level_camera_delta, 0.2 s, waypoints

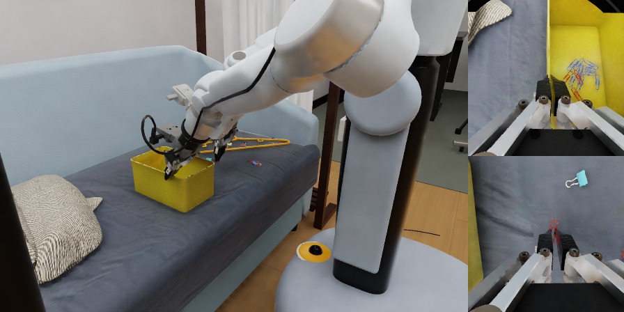R -51 440 992, -22 96 17, 62 0 79, 7. L -168 396 778, -47 81 35, 60 0 80, 3. Camera 484, 0 40 92, 100 0 0

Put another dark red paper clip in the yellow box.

R495490493498498500493 L500500500500500500497
